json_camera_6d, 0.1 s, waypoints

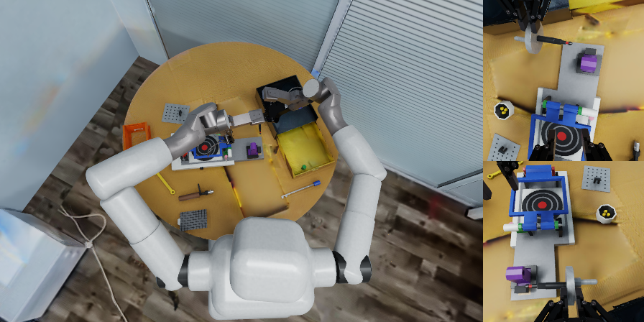R 91 -180 1170, -67 25 70, -4 -95 30, 10. L -42 -100 1092, 17 8 98, 26 96 -13, 33. Camera 1227, 0 -31 -95
{"right": {"position": [0.091, -0.180, 1.170], "rotation": [-0.743, -0.175, -0.646, -0.040, -0.952, 0.303], "gripper": 0.010}, "left": {"position": [-0.042, -0.100, 1.092], "rotation": [0.951, -0.277, -0.138, 0.261, 0.957, -0.126], "gripper": 0.033}}

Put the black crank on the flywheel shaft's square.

{"right": {"position": [0.073, -0.171, 1.191], "rotation": [-0.743, -0.177, -0.645, -0.033, -0.953, 0.300], "gripper": 0.000}, "left": {"position": [-0.042, -0.100, 1.092], "rotation": [0.952, -0.273, -0.135, 0.256, 0.958, -0.130], "gripper": 0.034}}
